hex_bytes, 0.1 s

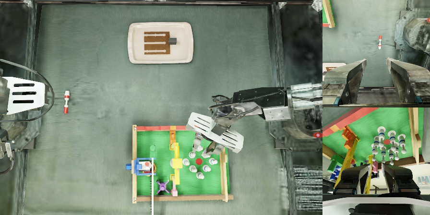R 121 743 14, -28 85 -45, 90 7 -43, 21. L -276 557 115, -1 100 3, -100 -1 -1, 35. Camera 858, 2 98 18, 100 -2 0

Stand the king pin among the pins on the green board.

7D982875D7CE82B79690E8097C68A77F87E77F54EB
